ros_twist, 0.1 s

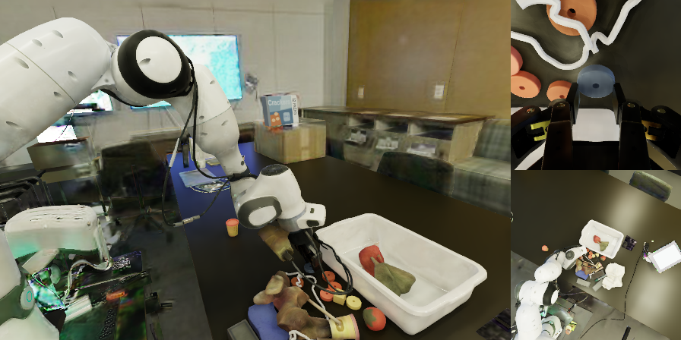R 668 95 36, 33 -1 -94, -4 100 -2, 35. Camera 290 -446 557, 35 88 -31, 92 -38 -6

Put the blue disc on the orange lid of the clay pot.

twist: {linear: {x: 0.000, y: 0.000, z: 0.000}, angular: {x: 0.00, y: 0.00, z: 0.00}}
gripper: {position: 0.000}
